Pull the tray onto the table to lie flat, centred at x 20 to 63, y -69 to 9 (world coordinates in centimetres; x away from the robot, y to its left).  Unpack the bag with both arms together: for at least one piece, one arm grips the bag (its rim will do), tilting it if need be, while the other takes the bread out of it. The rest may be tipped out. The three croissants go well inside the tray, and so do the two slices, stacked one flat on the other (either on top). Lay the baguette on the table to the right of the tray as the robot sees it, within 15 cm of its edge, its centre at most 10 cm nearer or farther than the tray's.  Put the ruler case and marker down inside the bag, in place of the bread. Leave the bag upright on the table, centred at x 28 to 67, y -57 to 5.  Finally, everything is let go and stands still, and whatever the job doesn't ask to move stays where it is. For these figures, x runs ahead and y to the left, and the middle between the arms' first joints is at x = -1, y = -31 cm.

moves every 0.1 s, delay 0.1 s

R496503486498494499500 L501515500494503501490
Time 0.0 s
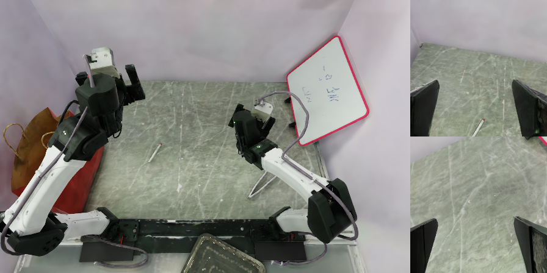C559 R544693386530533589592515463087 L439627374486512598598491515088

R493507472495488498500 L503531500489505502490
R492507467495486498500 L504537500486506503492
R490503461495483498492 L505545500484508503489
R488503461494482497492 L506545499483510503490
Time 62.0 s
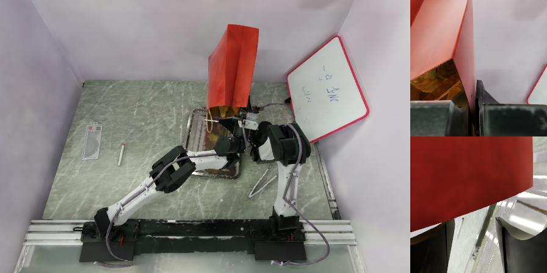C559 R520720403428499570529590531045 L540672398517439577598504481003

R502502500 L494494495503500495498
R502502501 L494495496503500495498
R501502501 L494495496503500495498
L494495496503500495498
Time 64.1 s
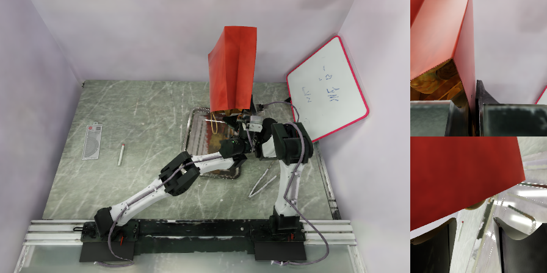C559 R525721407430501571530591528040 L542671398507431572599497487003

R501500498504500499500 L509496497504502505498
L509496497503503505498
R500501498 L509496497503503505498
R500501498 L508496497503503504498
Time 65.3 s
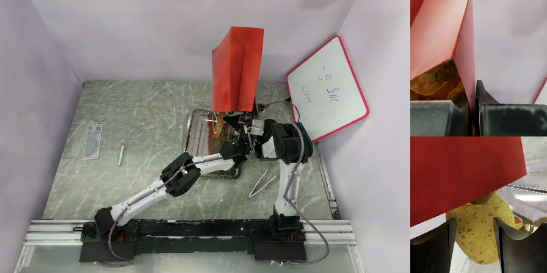C559 R525721407430499572531590531040 L545671396513429569599502484003

L500496502
L500495502
L500495502
L500496502
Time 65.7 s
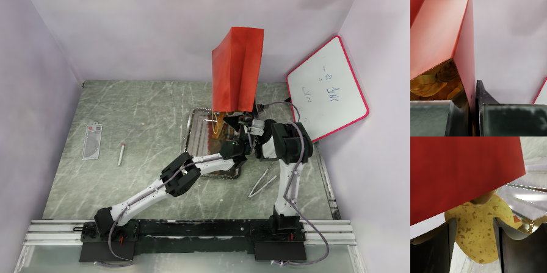C559 R525721406430499572531590531040 L544670396512428569599501484003

L501499503
L502503503
L503506504
L503507504
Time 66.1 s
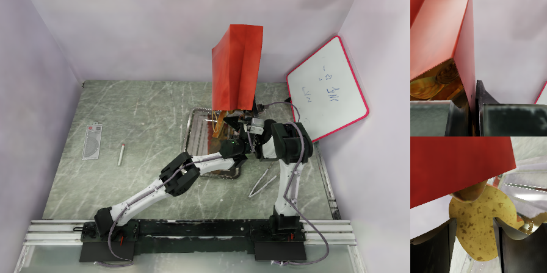C559 R525721406430499572531590531040 L544668396511428568599500484003

L503507504
L504506503
L503506503
L503505502
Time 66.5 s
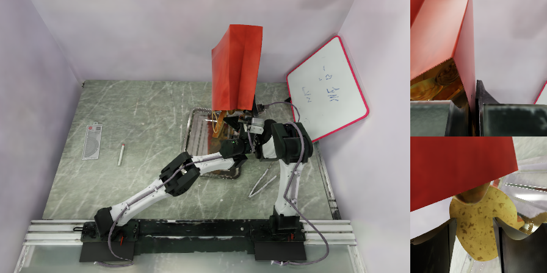C559 R525721406430499572531590531040 L544669397512429569599501484003

L502504502
L501503501
L500502501
hold
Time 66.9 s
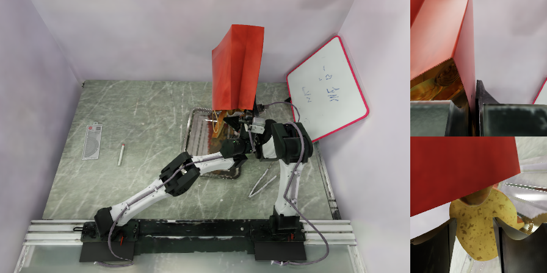C559 R525721406430499572531590531040 L545669397513430570599502484003

hold
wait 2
R501497503501501501500 L500499500502500500498
R501494506503502501500 L500497501503501500498
R501492508504502501500 L500496501504501500498
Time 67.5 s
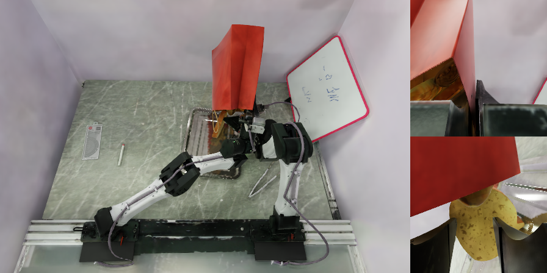C559 R525721406430499572531590531040 L544668397512429569599501484003

R500490510505502501500 L501498502505502502498
R501490511505503501500 L502500502505502503498
R501488513506504501500 L503501502505503504498
R502487516507504501500 L504500502506503504498
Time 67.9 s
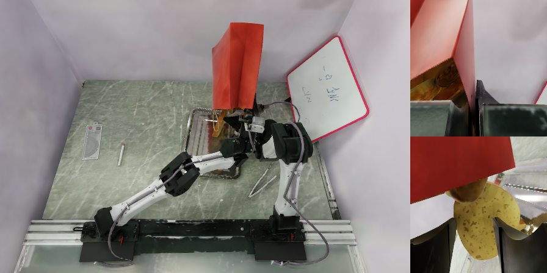C559 R526720407431498572531590532040 L545667396512428568599501483003

R502486516507504501500 L503500502506503504498
R501487514506504501500 L502501503506502504498
R501490512505503501500 L502502503505502503498
R501491510504503501500 L502503502504501503498
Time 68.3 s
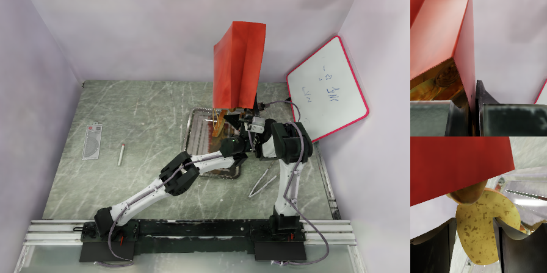C559 R526719408432496573531589533040 L545666396513427567598502482003

R500491510504502501500 L502503502504501503498
R500491509504502500500 L502505502503501503498
R500491509504502500500 L502506502503501503498
R500492508504502500500 L502507502
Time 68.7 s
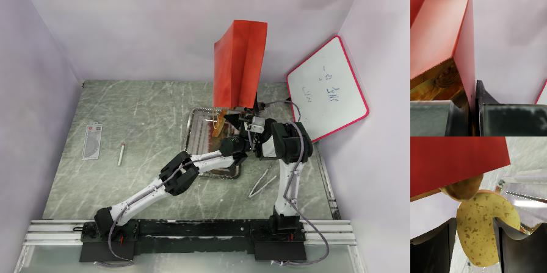C559 R526718410433495574531588535040 L545665397515425564598504481003

R500495505 L501506502
R500498503 L500504500
hold
L498496498
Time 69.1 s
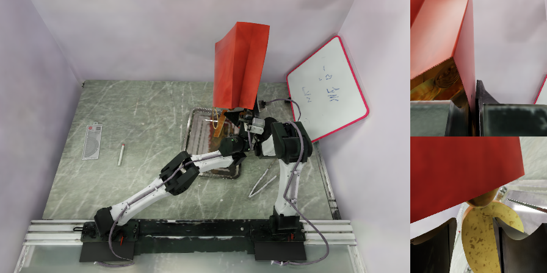C559 R526717411433493574532588536040 L546668397517425564598506481003

L498496499
L498496499
L498496499
L499497499
L499497499
L499497499
L499497499
R505499504506501500506 L499497499
R509498508512503499506 L499497500
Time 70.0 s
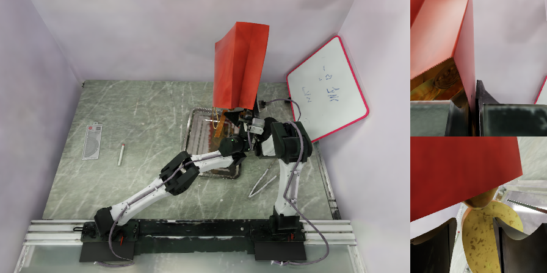C559 R526717411434493574532587537041 L545668397517425564598505481003

R509498508510502498505 L499497500
R506495504508502498500 L499497500
R506492502506501499500 L499497500
R506493501505501499500 L499497500
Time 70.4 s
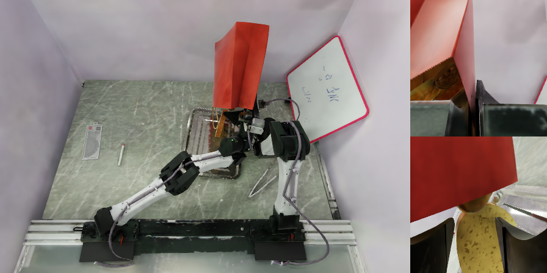C559 R526718412434491574534585541046 L545668397517425564598505481003

R506493501504501500500 L498498501
R506493501504501500500 L499498500
R505493500504501500500 L498498501
R503493500504501500500 L499498500
